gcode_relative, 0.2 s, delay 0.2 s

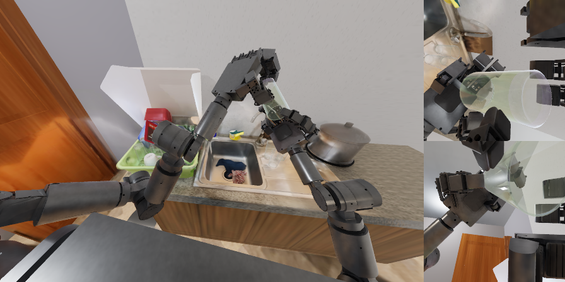R 478 -115 449, -22 63 75, -85 -50 18, 55, tips -59 -62 140, -79 -133 144, -48 -138 137, -6 -90 64. L 461 -72 517, 32 -76 -57, 86 -2 51, 41, tips -56 84 127, -66 139 126, -37 148 126, -11 105 33. Base. Head 12 36. Camera 52 14 600, 79 17 -59, 21 -98 0

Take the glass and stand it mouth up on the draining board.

T1 G91 G1 X0.0 Y0.0 Z0.0 A0.0 B0.0 C0.0 S0.0
T2 G91 G1 X0.0 Y0.0 Z0.0 A0.0 B0.0 C0.0 S66.1
